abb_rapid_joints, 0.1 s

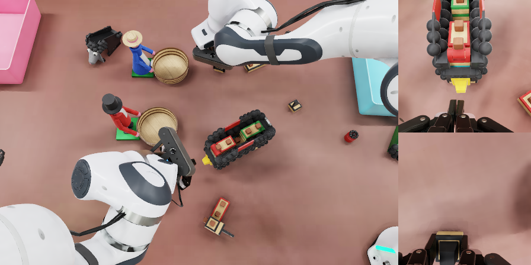R joints 19 63 33 -67 -34 121 -106, 579 -34 24, 1 1 -100, 31 95 2, 31. L joints -133 26 53 -137 -143 173 115, 213 48 100, 31 -50 -81, -87 -49 -3, 1. Camera -4 -1 896, 36 3 -93, 3 -100 -2
T_ROB_R: MoveAbsJ [19.2,63.4,33.1,-66.9,-33.9,121.0,-106.3], vmax, fine, tool0;
T_ROB_R: g_MoveTo 31.0;
T_ROB_L: MoveAbsJ [-132.7,26.1,53.4,-136.6,-143.2,173.2,115.4], vmax, fine, tool0;
T_ROB_L: g_MoveTo 0.6;

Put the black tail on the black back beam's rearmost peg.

T_ROB_R: MoveAbsJ [17.2,57.8,33.9,-70.3,-31.7,118.6,-102.2], vmax, fine, tool0;
T_ROB_R: g_MoveTo 0.0;
T_ROB_L: g_MoveTo 0.2;
